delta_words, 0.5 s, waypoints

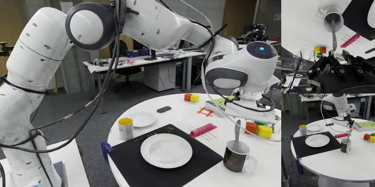R 391 356 619, 24 85 48, -88 -2 48, 36. Camera 577, -1 37 93, 100 4 0

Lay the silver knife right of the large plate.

R right 18 down 71 away 26 tipaway 2 ccw 2 tipright 3 close 1
